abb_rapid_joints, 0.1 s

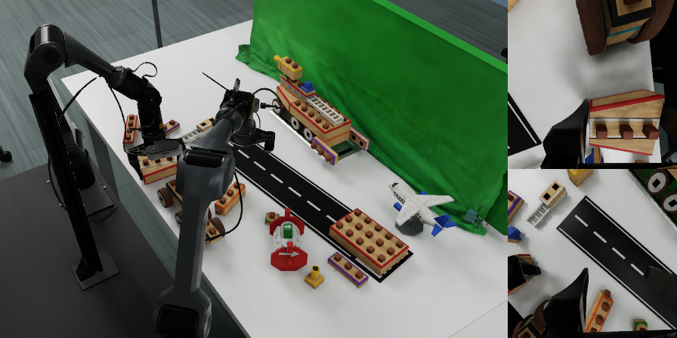R joints 44 128 -113 3 57 -9, 382 79 89, 24 28 -93, 77 -64 1, 98. L joints -17 85 -34 -15 45 100, 187 204 17, -4 -16 -99, -97 25 0, 99. Camera -192 -832 994, 41 62 -67, 84 -55 0
T_ROB_R: MoveAbsJ [43.6,128.1,-112.6,2.9,57.2,-8.8], vmax, fine, tool0;
T_ROB_R: g_MoveTo 98.0;
T_ROB_L: MoveAbsJ [-17.0,85.2,-34.2,-14.9,44.5,99.8], vmax, fine, tool0;
T_ROB_L: g_MoveTo 99.0;

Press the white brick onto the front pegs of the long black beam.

T_ROB_R: g_MoveTo 98.3;
T_ROB_L: MoveAbsJ [-17.0,85.2,-34.1,-14.9,44.5,99.8], vmax, fine, tool0;
T_ROB_L: g_MoveTo 59.2;
